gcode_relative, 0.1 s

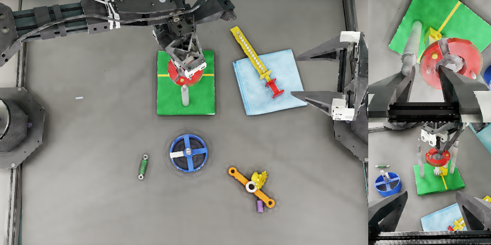R 48 -220 227, 17 92 -36, 98 -19 -1, 62. L 139 14 115, -1 0 -100, -85 -53 1, 30. Camera -152 -14 805, 20 2 -98, -1 -100 -3

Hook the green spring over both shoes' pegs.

T2 G91 G1 X0.3 Y-1.5 Z9.9 A-0.6 B0.0 C0.0 S29.1
